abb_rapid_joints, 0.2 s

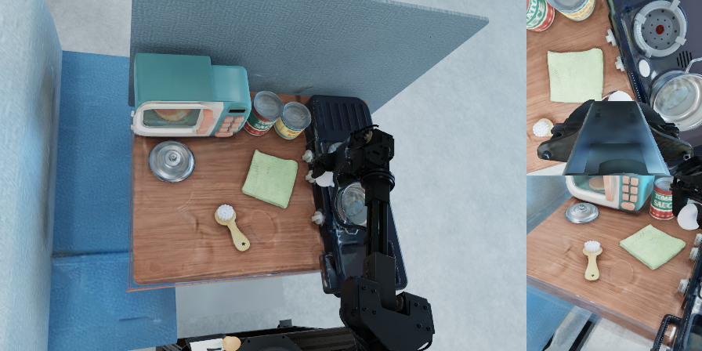R joints -19 17 -6 2 77 -3, 353 -114 132, -1 -2 -100, -29 -96 2, 41. Camera 137 253 752, 30 -34 -89, -7 -94 33
MoveAbsJ [-19.2,17.2,-6.0,2.0,77.1,-3.0], vmax, fine, tool0;
g_MoveTo 41.0;

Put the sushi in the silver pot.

MoveAbsJ [-25.8,18.2,-6.4,3.5,75.9,-9.1], vmax, fine, tool0;
g_MoveTo 24.9;
